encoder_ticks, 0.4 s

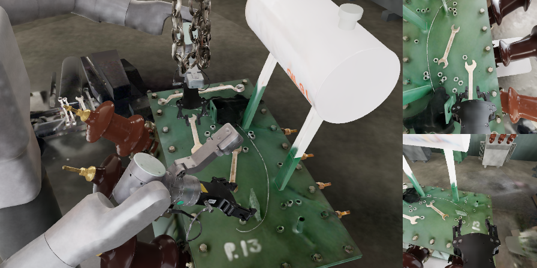R joints -6 20 -4 -126 31 62 -15, 459 -227 159, 80 10 -58, 14 -99 1, 70. L joints -73 40 91 -63 -23 9 -68, 484 179 50, -6 -42 -91, -99 12 0, 27. Camera 211 -718 812, 24 72 -66, 95 -32 0
1979,2273,2007,613,2405,2748,1882,70,1216,2506,3081,1327,1791,2148,1269,27

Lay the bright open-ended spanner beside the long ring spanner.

1979,2273,2007,613,2405,2748,1882,70,1213,2478,3085,1361,1799,2114,1252,27
